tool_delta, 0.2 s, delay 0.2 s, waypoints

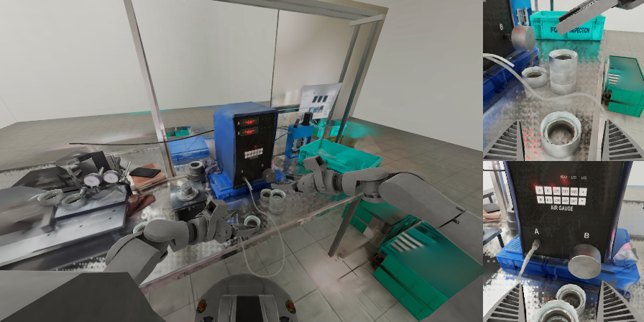R 177 443 588, -56 48 67, 77 0 64, 94. L 15 528 448, 66 47 58, 66 -1 -75, 101. Base. Camera 612, 0 50 87, 100 0 0

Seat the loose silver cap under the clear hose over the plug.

R499500500500499500501 L484499533501501500501 B499500500
